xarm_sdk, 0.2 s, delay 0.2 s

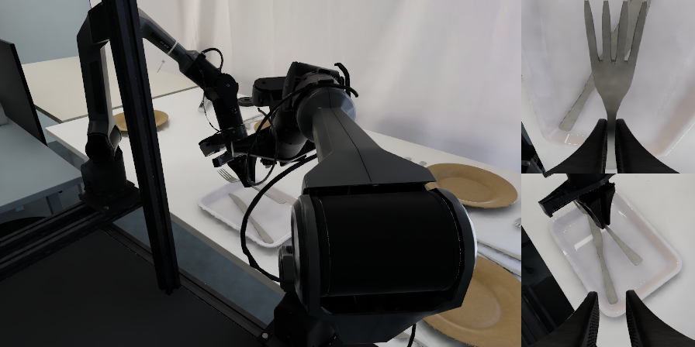R 113 -129 222, 38 55 -75, 82 -57 0, 20. L 197 21 81, -4 -40 -92, 99 9 -8, 6. Camera -320 -487 510, 65 58 -49, 67 -74 0
right.set_servo_cartesian([113.3, -128.8, 221.6, 179.6, -41.8, 55.8])
right.set_gripper_position(174)
left.set_servo_cartesian([196.9, 20.9, 80.5, -174.8, 22.9, 97.3])
left.set_gripper_position(48)

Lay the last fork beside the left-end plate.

right.set_servo_cartesian([113.3, -128.8, 221.6, 179.5, -41.8, 55.9])
left.set_servo_cartesian([207.5, 27.3, 82.3, -177.0, 22.6, 94.0])
left.set_gripper_position(0)
